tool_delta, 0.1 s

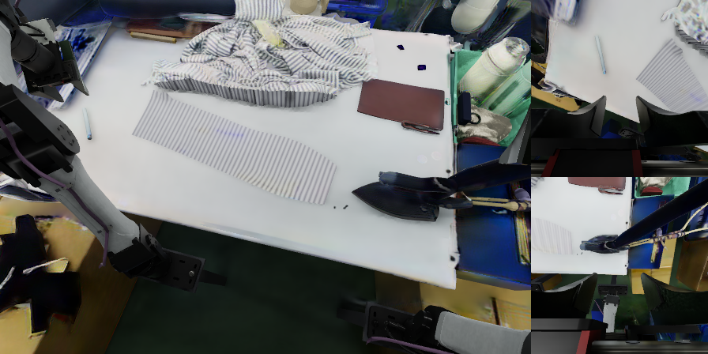R 394 392 189, 10 88 47, 98 1 -22, 87. L -510 524 467, -11 94 32, 96 2 29, 60. Camera 704, -5 92 40, 100 5 0

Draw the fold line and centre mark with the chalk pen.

L508468535503499497499
